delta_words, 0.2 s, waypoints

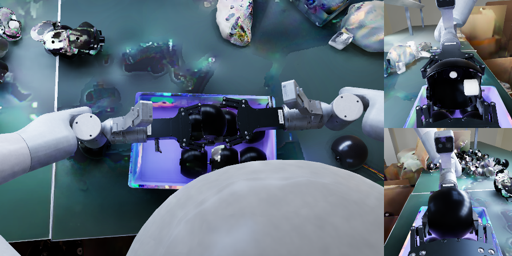R 60 699 209, -100 7 -6, -6 1 100, 68. L 35 730 208, 100 6 6, 6 0 -100, 68. Camera 899, 0 96 27, 100 0 0

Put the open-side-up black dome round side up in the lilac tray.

R left 1 up 1 close 41 L right 1 tipaway 0 open 3
